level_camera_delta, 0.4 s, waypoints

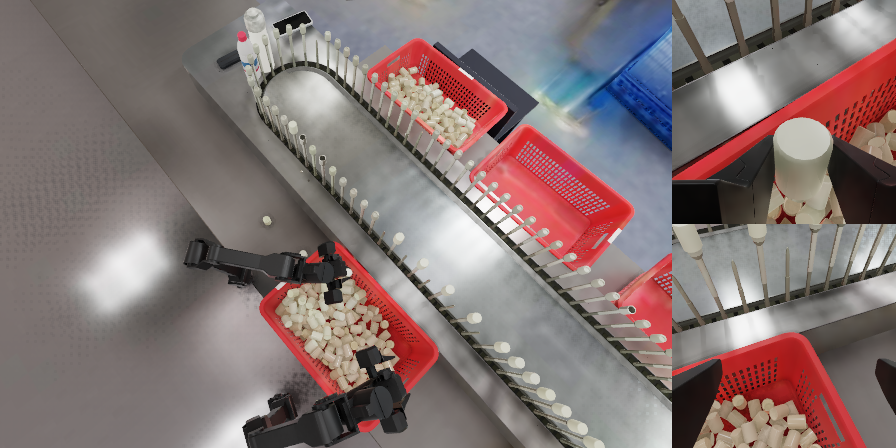R 158 932 -91, 73 63 29, 36 1 -93, 86. L 39 1106 199, 75 65 13, 14 4 -99, 23. Camera 1342, 1 95 31, 100 -1 0

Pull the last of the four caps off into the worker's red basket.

R500500500 L463592427496518514477
